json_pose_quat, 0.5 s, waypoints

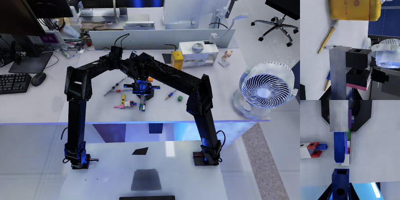R 292 6 145, 19 -1 -98, -10 -99 -1, 16. L 475 -8 127, 8 -92 -37, 1 -37 93, 20. Camera -195 -25 835, 54 0 -84, -3 -100 -1
{"right": {"position": [0.292, 0.006, 0.145], "rotation": [0.002, 0.994, -0.053, 0.094], "gripper": 0.016}, "left": {"position": [0.475, -0.008, 0.127], "rotation": [0.560, 0.828, 0.027, 0.029], "gripper": 0.020}}

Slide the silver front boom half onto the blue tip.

{"right": {"position": [0.294, 0.008, 0.142], "rotation": [0.005, 0.994, -0.048, 0.097], "gripper": 0.000}, "left": {"gripper": 0.019}}
